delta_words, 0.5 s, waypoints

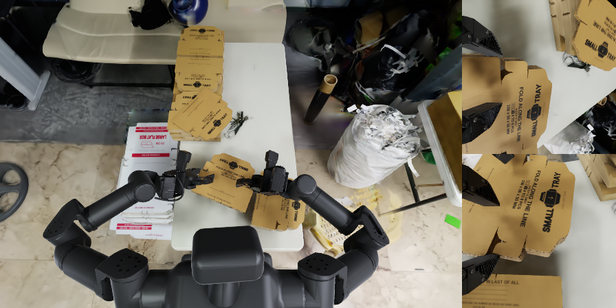R 75 1104 314, -42 90 15, 88 44 -18, 76. L -102 1096 375, 51 74 44, 84 -31 -45, 75. Camera 1241, 1 92 39, 100 -1 0

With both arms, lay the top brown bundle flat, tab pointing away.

R left 77 down 16 away 41 tipaway 1 ccw 10 tipleft 2 close 6 L left 39 down 20 tipnear 1 ccw 7 tipright 3 close 5
